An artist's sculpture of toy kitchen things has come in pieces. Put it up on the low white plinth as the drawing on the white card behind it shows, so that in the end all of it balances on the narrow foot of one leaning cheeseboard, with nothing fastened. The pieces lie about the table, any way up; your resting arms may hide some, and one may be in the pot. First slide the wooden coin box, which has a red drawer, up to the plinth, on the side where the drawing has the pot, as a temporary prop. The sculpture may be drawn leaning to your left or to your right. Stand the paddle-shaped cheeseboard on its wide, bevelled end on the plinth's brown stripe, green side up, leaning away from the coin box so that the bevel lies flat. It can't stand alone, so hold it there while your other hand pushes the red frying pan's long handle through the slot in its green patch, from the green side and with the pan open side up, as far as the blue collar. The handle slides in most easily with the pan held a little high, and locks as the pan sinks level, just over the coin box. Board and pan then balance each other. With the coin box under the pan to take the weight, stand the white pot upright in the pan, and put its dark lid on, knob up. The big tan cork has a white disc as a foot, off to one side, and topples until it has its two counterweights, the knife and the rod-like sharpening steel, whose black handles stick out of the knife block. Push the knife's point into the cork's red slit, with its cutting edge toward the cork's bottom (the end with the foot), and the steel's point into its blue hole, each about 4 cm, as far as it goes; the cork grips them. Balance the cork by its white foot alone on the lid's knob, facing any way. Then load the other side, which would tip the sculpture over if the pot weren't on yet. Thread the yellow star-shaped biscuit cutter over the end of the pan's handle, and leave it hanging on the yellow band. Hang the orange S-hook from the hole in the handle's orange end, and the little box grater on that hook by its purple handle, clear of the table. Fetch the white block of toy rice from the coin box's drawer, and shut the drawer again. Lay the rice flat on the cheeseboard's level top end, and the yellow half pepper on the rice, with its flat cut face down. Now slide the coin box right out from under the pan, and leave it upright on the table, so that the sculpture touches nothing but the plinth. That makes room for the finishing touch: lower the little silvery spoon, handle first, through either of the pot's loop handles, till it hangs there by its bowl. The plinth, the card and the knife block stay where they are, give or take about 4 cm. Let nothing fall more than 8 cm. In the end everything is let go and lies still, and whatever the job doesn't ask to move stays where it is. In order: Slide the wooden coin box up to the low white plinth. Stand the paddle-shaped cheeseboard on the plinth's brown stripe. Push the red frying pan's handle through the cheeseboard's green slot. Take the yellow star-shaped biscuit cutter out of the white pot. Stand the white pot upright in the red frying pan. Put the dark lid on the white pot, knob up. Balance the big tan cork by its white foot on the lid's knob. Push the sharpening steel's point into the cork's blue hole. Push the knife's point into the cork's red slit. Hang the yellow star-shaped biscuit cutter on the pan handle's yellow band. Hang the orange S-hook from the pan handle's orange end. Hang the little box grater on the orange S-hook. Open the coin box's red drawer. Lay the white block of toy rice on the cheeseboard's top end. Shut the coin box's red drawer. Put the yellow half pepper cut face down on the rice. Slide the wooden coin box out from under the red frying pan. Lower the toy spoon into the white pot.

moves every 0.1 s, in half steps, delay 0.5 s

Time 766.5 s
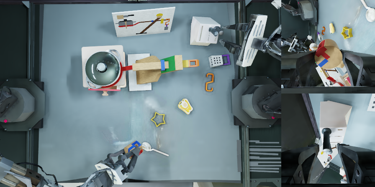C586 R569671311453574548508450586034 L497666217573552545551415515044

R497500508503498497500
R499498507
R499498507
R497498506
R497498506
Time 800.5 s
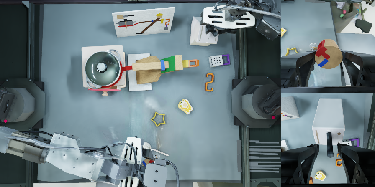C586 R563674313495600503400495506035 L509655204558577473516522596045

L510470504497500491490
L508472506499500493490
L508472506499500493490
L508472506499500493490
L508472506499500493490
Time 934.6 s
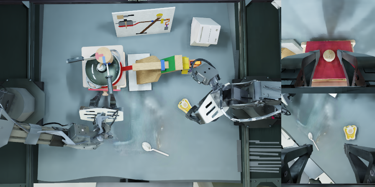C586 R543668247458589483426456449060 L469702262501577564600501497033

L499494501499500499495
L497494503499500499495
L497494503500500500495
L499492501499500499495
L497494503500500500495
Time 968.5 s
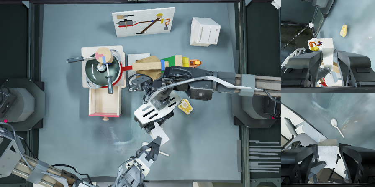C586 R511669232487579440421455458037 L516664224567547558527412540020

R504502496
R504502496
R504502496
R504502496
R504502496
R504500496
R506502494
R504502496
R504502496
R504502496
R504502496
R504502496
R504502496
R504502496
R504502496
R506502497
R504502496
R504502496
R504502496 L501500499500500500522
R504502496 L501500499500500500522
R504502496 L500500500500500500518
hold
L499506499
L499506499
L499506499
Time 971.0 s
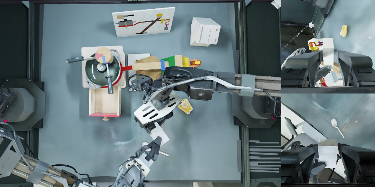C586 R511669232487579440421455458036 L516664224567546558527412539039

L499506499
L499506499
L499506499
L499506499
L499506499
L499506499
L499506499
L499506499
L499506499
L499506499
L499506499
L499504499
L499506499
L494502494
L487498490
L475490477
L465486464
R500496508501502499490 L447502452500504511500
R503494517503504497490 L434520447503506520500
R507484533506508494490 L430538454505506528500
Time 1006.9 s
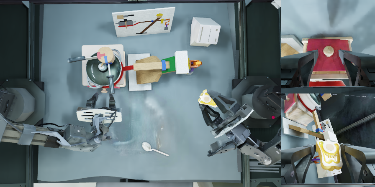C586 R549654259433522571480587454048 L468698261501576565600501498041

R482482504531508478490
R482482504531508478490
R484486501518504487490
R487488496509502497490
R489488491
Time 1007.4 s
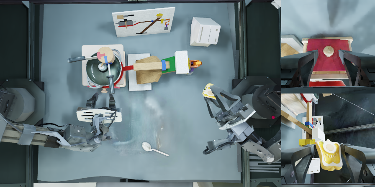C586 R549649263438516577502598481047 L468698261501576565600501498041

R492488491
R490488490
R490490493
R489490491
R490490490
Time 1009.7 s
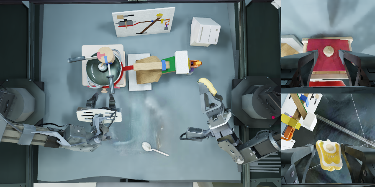C586 R545648268455502589546586521047 L468698261501576565600501498041

R480494506524512470490
R480496508523514469490
R479498507523514469490
R480498508521514470490
R480498508521514470490
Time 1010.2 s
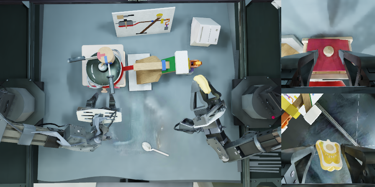C586 R542648271464494593570564531047 L468698261501576565600501498041

R480498508520514469490
R482500510520516469490
R482502510520516469490
R482502510520516469490
R484502510517516469490
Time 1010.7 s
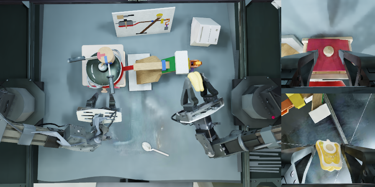C586 R539650274473486595588537531047 L468698261501576565600501498041

R484502507516514473490
R486500506513510479490
R486500506511510480490
R486500506511510480490
R487500504509508486490
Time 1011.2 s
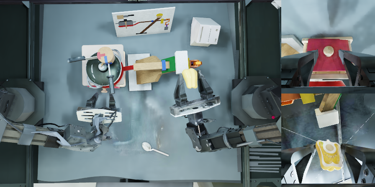C586 R537652276480479596597510523047 L468698261501576565600501498041

R490498501507506490490
R492496500504504493490
R493494499
R493492499
R492492497
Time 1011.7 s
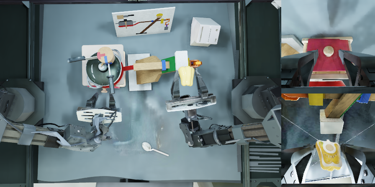C586 R535653278484474595599492514047 L468698261501576565600501498041

R494492497
R494492497
R493494496
R494494497
R494492497
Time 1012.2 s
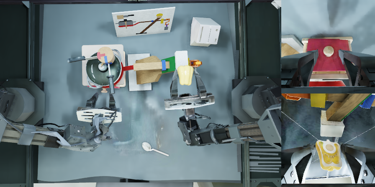C586 R535654279485473595599488512047 L468698261501576565600501498041

R494492497
R494492497
R494492497
R494492497
R496494499
R497496497
R499496499
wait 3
R501502507
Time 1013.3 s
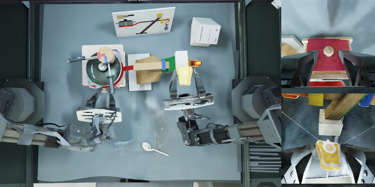C586 R534653278485472595598488513047 L468698261501576565600501498041

R504504513
R504510524501500501490
R504514533
R503516537501500501490
R503516534
R503514525501498501490
R503516520
R503518514
R503516511
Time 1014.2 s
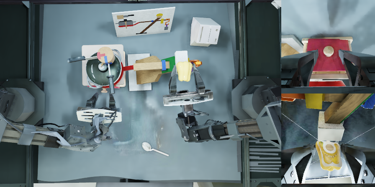C586 R534654284486472595599491512047 L468698261501576565600501498041

R503516511
R503518511
R501518507
R500516503500500500490
R500512500
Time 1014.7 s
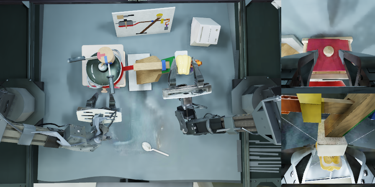C586 R534656287486471595599492512047 L468698261501576565600501498041

R503510500
R503506500
R501506501
R501506501
R501506501
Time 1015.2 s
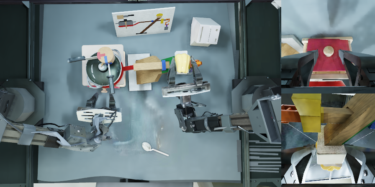C586 R534658288486471595599492512047 L468698261501576565600501498041

R501506501
R501506501
R501506501
R501506501
R501506501
R501504499
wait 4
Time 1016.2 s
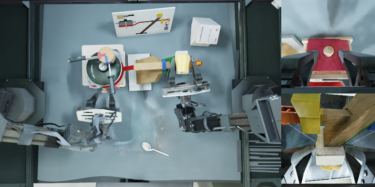C586 R534659289486471595599492512047 L468698261501576565600501498041

hold
hold
hold
hold
R500502500501500499514
R500502500500500500514
R500500500500500500512
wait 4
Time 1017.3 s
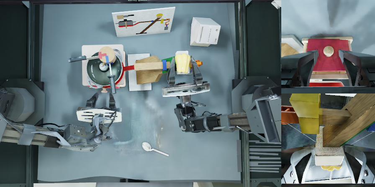C586 R534659289486471595599492512059 L468698261501576565600501498041

hold
hold
hold
hold
hold
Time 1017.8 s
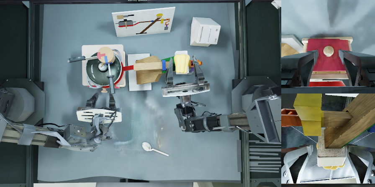C586 R534659289486471595599493512060 L468698261501576565600501498041

hold
hold
hold
hold
hold
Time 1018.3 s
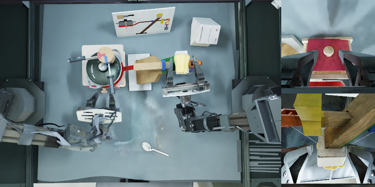C586 R534659289486471595599493512060 L468698261501576565600501498041

hold
hold
hold
hold
hold
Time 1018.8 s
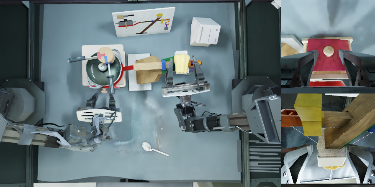C586 R534659289486471595599493512060 L468698261501576565600501498041

hold
hold
hold
hold
hold
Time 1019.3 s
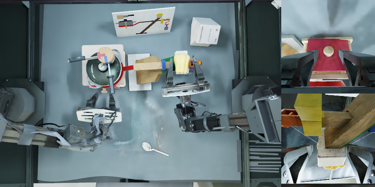C586 R534659289486471595599493512060 L468698261501576565600501498041

hold
hold
hold
hold
hold
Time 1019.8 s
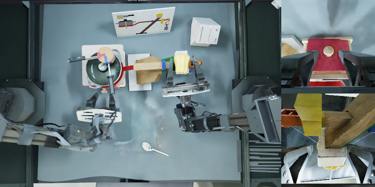C586 R534659289486471595599493512060 L468698261501576565600501498041

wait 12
R500500497
R499500493
R496500484
R496498476
R497498466
R498498458
R498498446
R498498438
R503500429
R508502425497502503500
R513508439491506508500
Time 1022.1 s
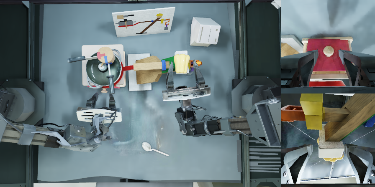C586 R534659283486470594599492512060 L468698261501576565600501498041

R517516452487512515500
R523522475481518524500
R527528487477522528500
R528530492476522532500
R528532489476524532500
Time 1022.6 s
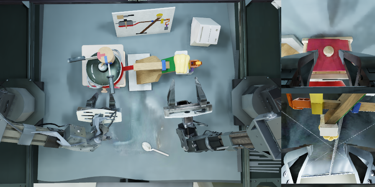C586 R536659269487472595599493512060 L468698261501576565600501498041

R527534482477524531500
R527534479477524531500
R527534476479526532465
R526536472479528532465
R524536468480528531478
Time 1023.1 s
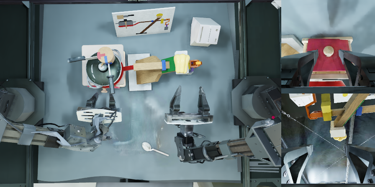C586 R543665265509487599598517494060 L468698261501576565600501498041

R523534463480530531500
R522534459481530530500
R522534453481532530500
R517534452481532530500
R513536451481530530500
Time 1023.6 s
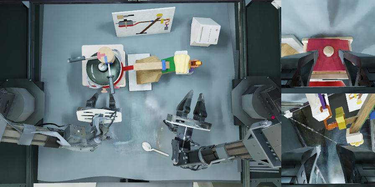C586 R549672261527504596590535473026 L468698261501576565600501498041

R502542451477528528500
R493548453474528528500
R485552456473528529500
R478554457471528531500
R472552457471528531500
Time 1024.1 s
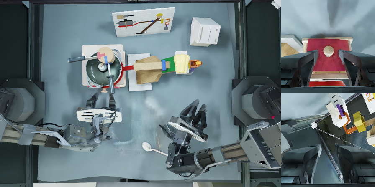C586 R554679252546523586572548449026 L468698261501576565600501498041

R469550455470528529500
R465546450471530528500 L500502500
R461542449473530529500 L499502501501502499500
R457538447473530529500 L500504506
R454534444473532529500 L499508510
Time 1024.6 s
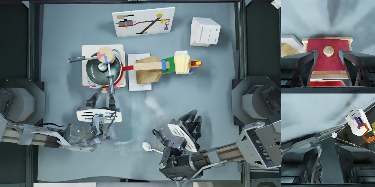C586 R553690242554548570550548428026 L468698261501576565600501498041

R450530443474532528500 L497510517
R448528442474534528500 L496514521500502500500
R445522442474534528500 L496514524
R441518440474536528500 L496512521
R435510440473536527500 L494510514
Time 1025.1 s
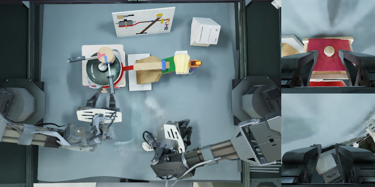C586 R546700230555571545522539411026 L468698262503576565600500496041

R434506442474536525500 L496508510
R433502443474536525500 L496506507
R434498447477532522500 L494506506
R444494460481526518500 L494506506
R449492468484522515500 L494504506
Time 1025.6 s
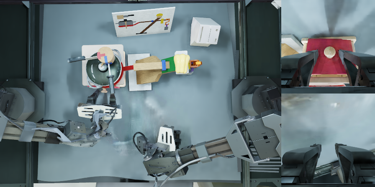C586 R538705219550584522497527404026 L468700265504576564600499495041

R454490473486520514500 L494504506
R456490476487518513500 L494504506
R462488478490516513500 L494506506
R463488483491514511500 L494506506
R469488486493510510500 L496504504
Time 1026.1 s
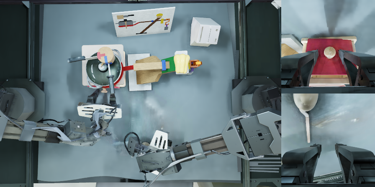C586 R528706209542591500474512404026 L468700265504576564600499495041

R469488486491510508500 L496504504
R468488487491512511500 L496502504
R465486487491512511500 L496504504
R468486490493510510500 L496504504
R473486493494508508500 L497502503
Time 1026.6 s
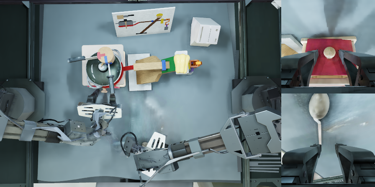C586 R525706206538592493467507406026 L468700265504576564600500495041

R477488494496506507500 L497502503
R479488496496504507500 L497504503
R480488497496504507500 L496502504
R480488497496504507500 L496502504
R480488497496504507500 L496502504
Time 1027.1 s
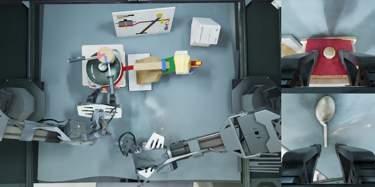C586 R523706204536593489463503407026 L468700265503576565600500495041

R480488497496504507500 L497502503
R482488498497504506500 L497502506
R480488497496504507500 L497502503
R480488497496504507500 L497502503
R480488497497504506500
R482488498497504506500
R480488497496504507500
R480486497496504507500
R482488498497504506500
R482488498497504506500
R482488498497504506500
R482488498497504506500
R486496497496504504500 L500500500500500500460
R490506496 L501500499500500500460
R492512494 L501500499500500500473
R497518494 L500500500500500500478
R500520494 L499502499500500500478
R497518494 L499500501501500501478
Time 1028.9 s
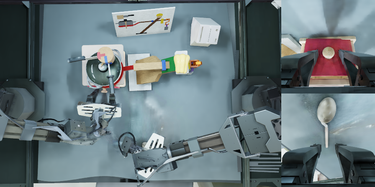C586 R522706204535593488462502407026 L468701266503576565600500496025

R494510494
R496508493
R497506494
R496506493
R496508493
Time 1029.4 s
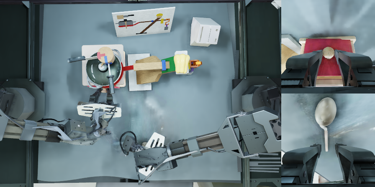C586 R523711204535593488461502408026 L468701266503576565600500496023

R494508491
R497510491
R493506493
R490502493499502504500
R490502493
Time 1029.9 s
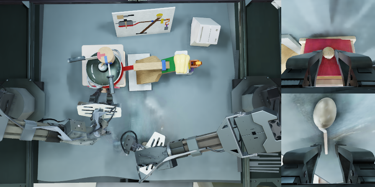C586 R524712204534593487461502408025 L468701266503576565600500496023

R492504494
R493504493
R493504493
R493502493
R493504493
R493504493
R493502493
R493504493
R493504493
R493504493
R490504493
R493504493
R493504493499500504475 L497500500
R493504493499500504475 L494502500
R494504497500500503488 L487500504
R494504500500502503495 L480500506
R494504500500502503495 L469500508
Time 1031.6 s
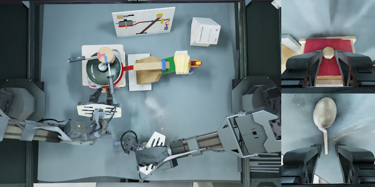C586 R524712204534593487461501408025 L468701266503576565600500496023

R494504500500500503495 L459500512
R493504499 L446500517
R493504499 L440500519500494500490
R494504500 L435500522500494500490
R493504499 L433500521499494499490
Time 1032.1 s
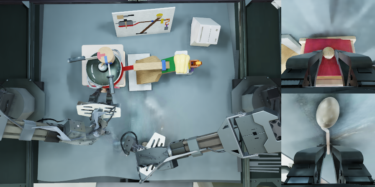C586 R523712203533593486461500408005 L466701266504576565600500494023

R492504500 L432498522499492499490
R494504500 L435498522500492500490
R494504500 L435498522501494499490
R493504501 L438498522501494499490
R494504500 L436500524501494499490
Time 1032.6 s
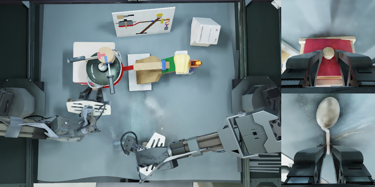C586 R523712203533593486461500408005 L455701269504576564600500493023

R494504500 L438500522500494497490
R494504500 L442500521
R494504500 L448498518
R493504499 L455500517
R494504500 L467500512
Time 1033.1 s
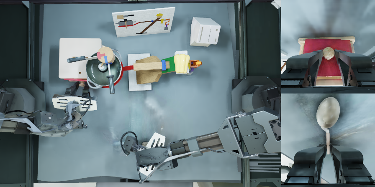C586 R523712203533593486461500408005 L443701273503576564600501495023

R493504499 L473500510
R493504501 L473500510
R494504500 L474500511
R494504500 L474502511
R493504501 L476502510
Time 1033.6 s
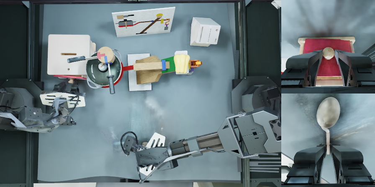C586 R523712203533593486461500408005 L435701275503577564600500496022

R494504500 L476500510
R494504500 L477500508503494500490
R494504500 L483500508501494501490
R494504500 L486502506
R494504500 L489500506
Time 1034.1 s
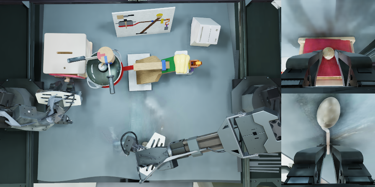C586 R523712203533593486461500408005 L432701277503577564600500496022

R494504500 L489500506
R494504500 L489502506
R494504500 L489502506
R493504499 L489502506
R493504499 L489500506
R494504500 L489500506
R494504500 L489502506
R493504499 L490502504
R494504500 L490500504
R494504500 L490502504
R494504500 L491500506
R494504500 L491502506
R494504500 L490500504
R492504500 L490500504
R494504500 L490502504
R493504501 L493500504
R494504500 L490502504
R494504500 L490502504501498499524
R493504499 L490502504501498499524
R493504499 L494500503501498501520
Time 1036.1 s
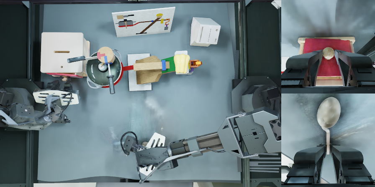C586 R523712203533593486461500408005 L430701277502577564600500497024

R496504499 L497500503
R494504500
R494504500
R494504500
R493504501
R494504500
R494504500
